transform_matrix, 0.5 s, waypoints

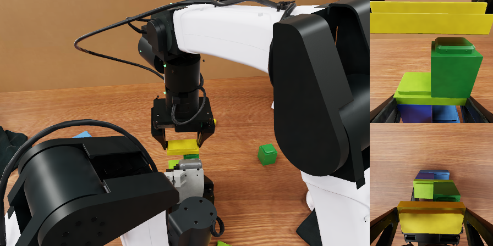R 349 -43 129, 1 3 -100, 1 -100 -3, 61. L 336 -42 50, 100 1 -8, 1 -100 -2, 61. Camera -56 -36 543, 75 -3 -66, -6 -100 -3
right matrix: 1.000 0.013 0.010 0.349 0.012 -0.999 0.035 -0.043 0.010 -0.035 -0.999 0.129; gripper: 0.061
left matrix: 0.083 0.007 0.997 0.336 -0.015 -1.000 0.009 -0.042 0.996 -0.016 -0.083 0.050; gripper: 0.061

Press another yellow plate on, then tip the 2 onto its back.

right matrix: 1.000 0.008 -0.010 0.347 0.008 -1.000 0.019 -0.045 -0.010 -0.019 -1.000 0.119; gripper: 0.051
left matrix: 0.092 0.003 0.996 0.336 -0.014 -1.000 0.005 -0.043 0.996 -0.015 -0.092 0.050; gripper: 0.051
